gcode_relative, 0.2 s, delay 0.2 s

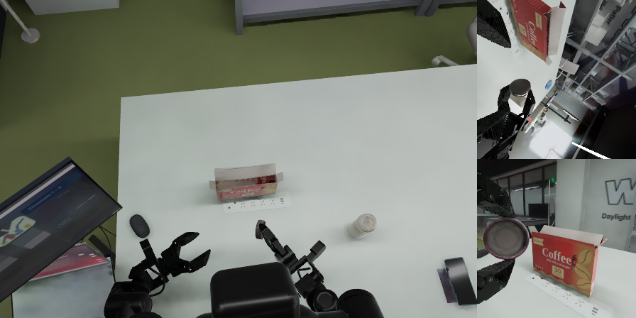R 334 -73 198, 83 50 -25, -18 -18 -97, 67. L 303 107 248, 45 -89 -8, -72 -41 56, 95. Camera 70 10 1468, 39 -2 -92, -10 -99 -2

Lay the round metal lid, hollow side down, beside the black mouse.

T1 G91 G1 X-7.0 Y27.5 Z13.0 A12.0 B3.5 C3.1 S26.5
T2 G91 G1 X-2.4 Y-5.4 Z5.2 A-1.8 B-0.3 C-1.5 S94.6
